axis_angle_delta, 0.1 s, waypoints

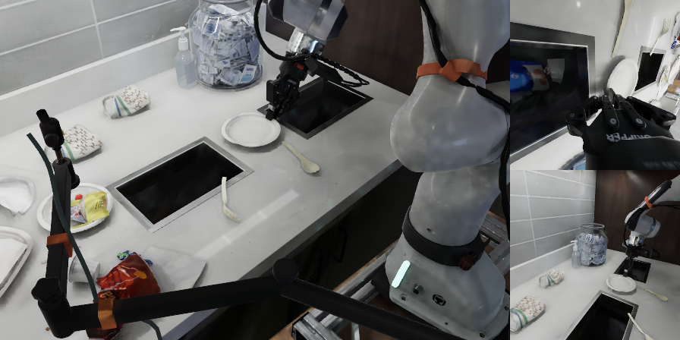R 548 -111 27, -3 56 -83, -2 83 56, 10. Camera -218 600 726, 58 -49 -65, -64 -77 1

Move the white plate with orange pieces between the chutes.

position: 0.5 -0.6 -0.3; rotation: 0.58 -0.52 -0.63 1.6; gripper: 0.9
